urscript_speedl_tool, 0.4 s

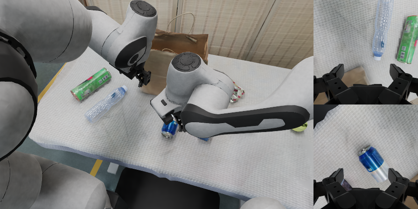R 70 678 368, -1 100 5, -56 -5 83, 85. L -97 605 516, -20 97 13, -81 -24 53, 85. Camera 811, 1 84 54, 100 -1 0

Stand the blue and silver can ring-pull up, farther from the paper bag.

speedl(in_tool([0.013, 0.013, 0.035, -0.01, -0.14, -0.71]), a=5) # right
rq_move(1) # right
speedl(in_tool([0.035, 0.059, 0.128, -0.12, -0.04, 0.12]), a=5) # left
rq_move(0) # left
